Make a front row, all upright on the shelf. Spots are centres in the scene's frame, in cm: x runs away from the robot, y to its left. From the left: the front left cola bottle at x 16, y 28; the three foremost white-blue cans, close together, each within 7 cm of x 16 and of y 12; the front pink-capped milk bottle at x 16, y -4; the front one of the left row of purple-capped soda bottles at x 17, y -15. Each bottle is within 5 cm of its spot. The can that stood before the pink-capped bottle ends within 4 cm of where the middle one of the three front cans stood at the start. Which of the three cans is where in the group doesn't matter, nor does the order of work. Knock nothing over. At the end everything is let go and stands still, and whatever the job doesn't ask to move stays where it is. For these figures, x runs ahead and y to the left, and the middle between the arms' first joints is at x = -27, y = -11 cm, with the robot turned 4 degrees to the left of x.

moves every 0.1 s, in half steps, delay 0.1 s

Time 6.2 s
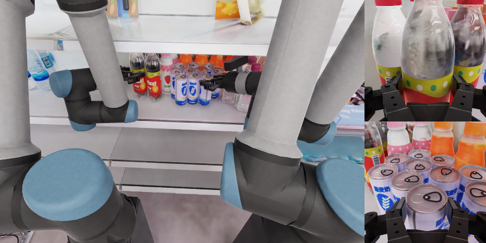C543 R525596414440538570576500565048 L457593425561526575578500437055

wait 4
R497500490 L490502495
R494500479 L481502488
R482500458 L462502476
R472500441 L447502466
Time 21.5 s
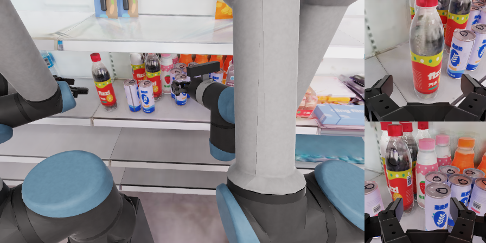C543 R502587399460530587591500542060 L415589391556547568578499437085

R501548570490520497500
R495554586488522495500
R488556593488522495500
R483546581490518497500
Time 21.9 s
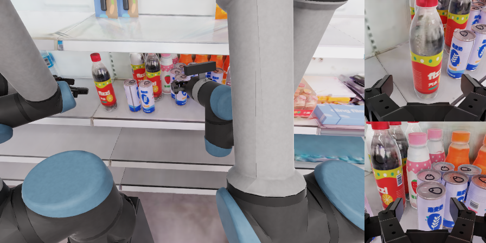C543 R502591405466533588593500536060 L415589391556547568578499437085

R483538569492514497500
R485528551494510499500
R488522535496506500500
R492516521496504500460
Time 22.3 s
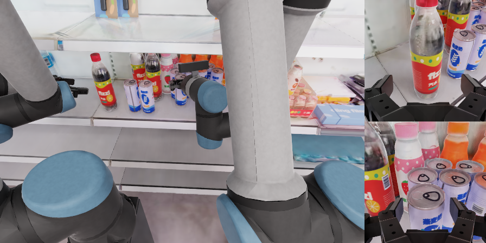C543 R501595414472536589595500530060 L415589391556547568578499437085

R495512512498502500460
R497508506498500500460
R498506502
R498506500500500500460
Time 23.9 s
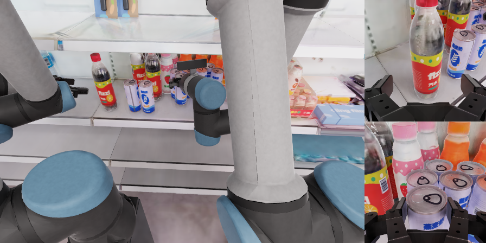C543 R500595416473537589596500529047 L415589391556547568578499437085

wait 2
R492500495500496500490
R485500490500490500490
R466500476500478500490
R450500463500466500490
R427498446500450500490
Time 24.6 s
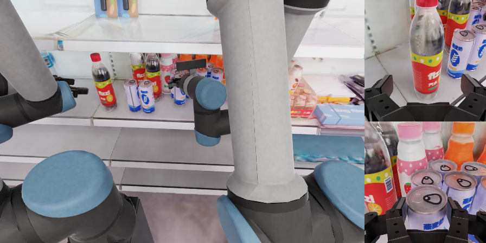C543 R498595415469537588594500533047 L415589391556547568578499437085

R411498432500438500490
R411498432500438500490
R416500435500442500490
R433502447500454500490
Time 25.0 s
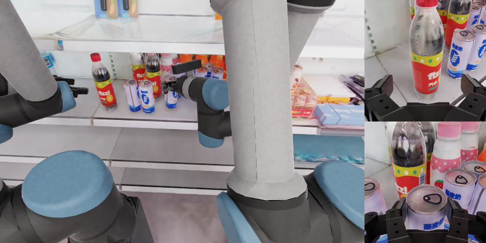C543 R487595407448537577583500556047 L415589391556547568578499437085

R448504458500464500490
R465506472500476500490
R478508482500484500490
R487508489500490500518
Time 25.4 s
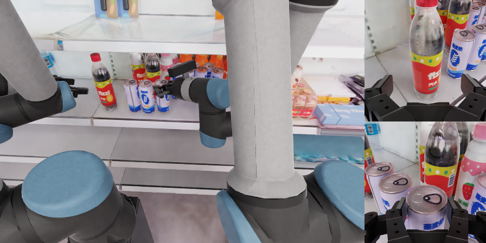C543 R481595402437537569574500567047 L415589391556547568578499437085

R495508493498494500518
R498508496498496500518
R500508498498498500518
R500508500498500500516
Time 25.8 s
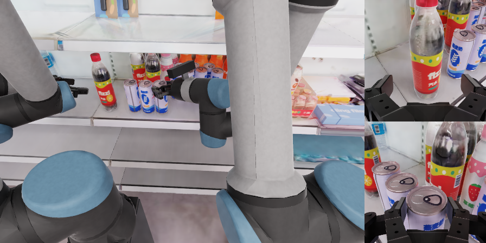C543 R480595401436537567572500569064 L415589391556547568578499437085

R500506500
R500506500
R500504500
hold
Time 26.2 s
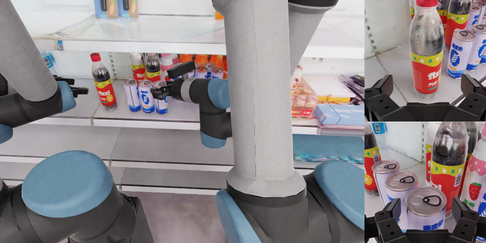C543 R480596401436537567572500569065 L415589391556547568578499437085

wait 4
R505492494502504500500
R509484491504508502500
R518462478508524505500
R528442467511538507500
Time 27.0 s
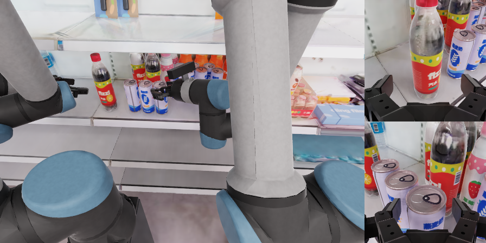C543 R481596401437537568574501568065 L415589391556547568578499437085

R535432470515552510500
R539428478517562510500
R545442511519572510500
R550456541519580510500
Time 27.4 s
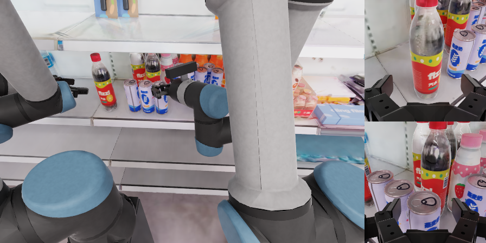C543 R485589398453531583587500549065 L415589391556547568578499437085

R551472568517580508489
R547486585512578505489
R538496578508562503489
R529502567504548500490
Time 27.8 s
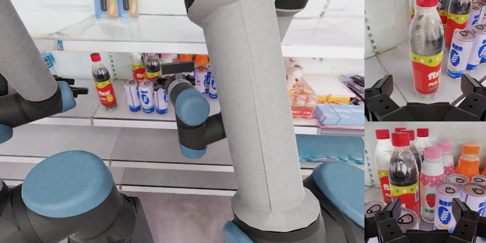C543 R490586405479525594598500522061 L415589391556547568578499437085

R518504544502532500500
R511502527502518500500
R505502515500510500500
R503500508
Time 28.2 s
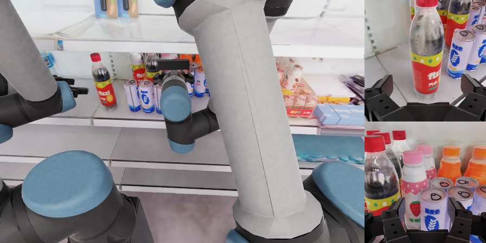C543 R493586411495524597600500506054 L415589391556547568578499437085

R502500504
hold
hold
hold
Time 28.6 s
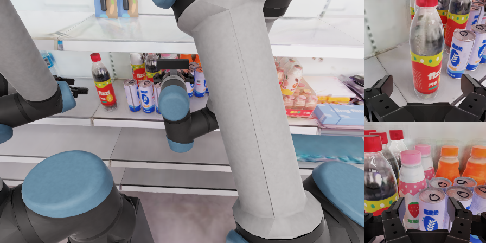C543 R493586412496524597600500504054 L415589391556547568578499437085

hold
R501500508500502500500
R502502518500504500500
R508510541494512499500
R512520562486518501500
R511530568478522500500
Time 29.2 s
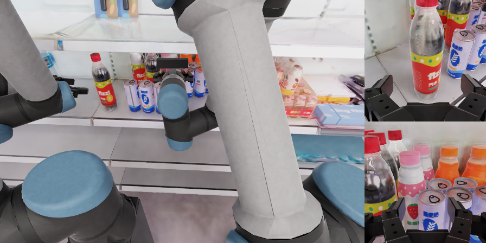C543 R493587415498526597600500502054 L415589391556547568578499437085

R509538567474524501500
R506534555474520501500
R503528545478516502500
R503520530484512502500
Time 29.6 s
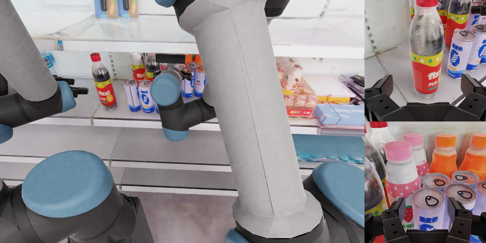C543 R494591422506535594600500494054 L415589391556547568578499437085

R504512521488508501500
R503506512494506501460
R503500506496504500460
R502498504498502500460
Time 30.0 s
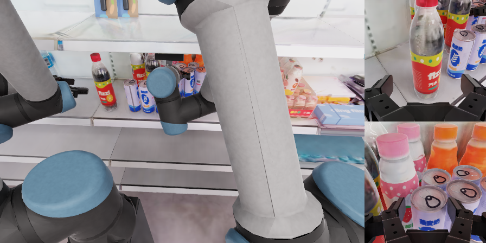C543 R494594425510541591599500490054 L415589391556547568578499437085

R502498502
R502498500500500500460
R502498500500500500460
R502492500500500500460
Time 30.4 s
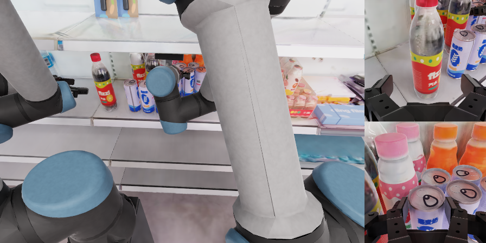C543 R494594425510541591599500489046 L415589391556547568578499437085

R502484500
R502480500
R502478500
R502482500
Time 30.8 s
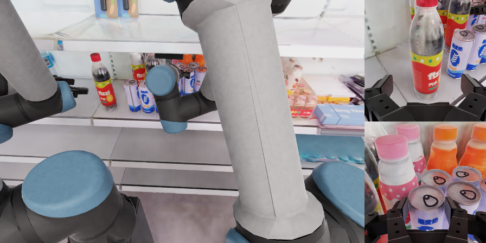C543 R494593425510541591599500489046 L415589391556547568578499437085

R502486500
R502490498
R502492498
R502494500
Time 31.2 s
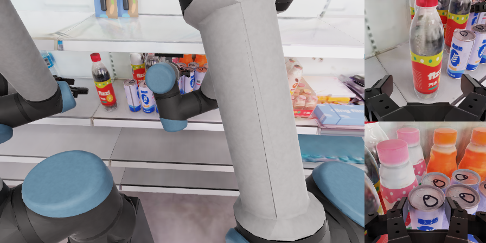C543 R494591425510541591599500489046 L415589391556547568578499437085

hold
hold
hold
hold
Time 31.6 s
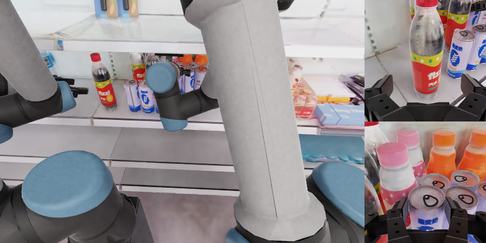C543 R495591425510541591599500489046 L415589391556547568578499437085

hold
R503502488
R504502476500502500490
R512500461500504500490
R519500450
R530500443500506500490
R538500440
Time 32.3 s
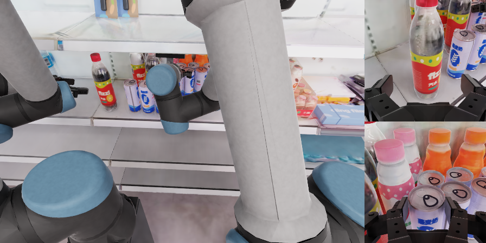C543 R497591420511541590599500488046 L415589391556547568578499437085

R552500441
R564498442
R576498462
R584498481502496502490
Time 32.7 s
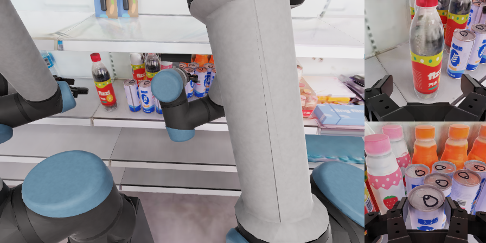C543 R503591414513541590599499486046 L415589391556547568578499437085

R573506498
R559512508500494500490
R539516508
R523520506
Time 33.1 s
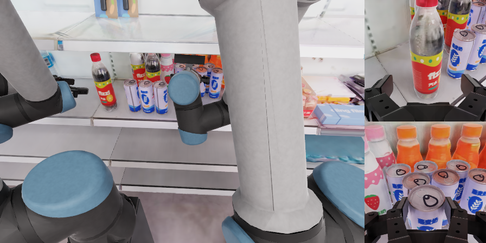C543 R512591413511541591599500488046 L415589391556547568578499437085

R512518503500498500524
R506516503500498500524
R502512500500498500524
R500510500500500500524
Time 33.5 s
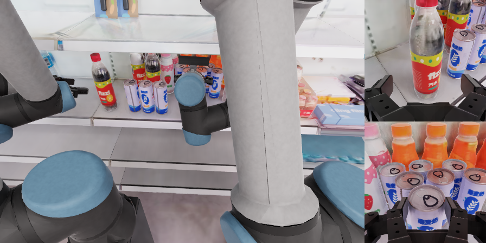C543 R514592414510540591599500489049 L415589391556547568578499437085

R500508498498500500521
R500508498498500500506
R498508498
R498506498
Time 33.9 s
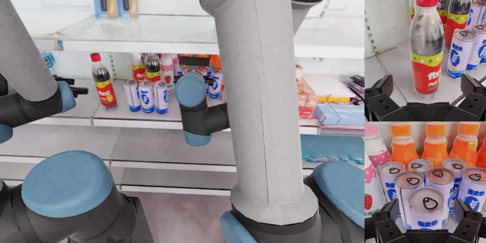C543 R514593414510540591599500489070 L415589391556547568578499437085

R498504500
hold
hold
hold
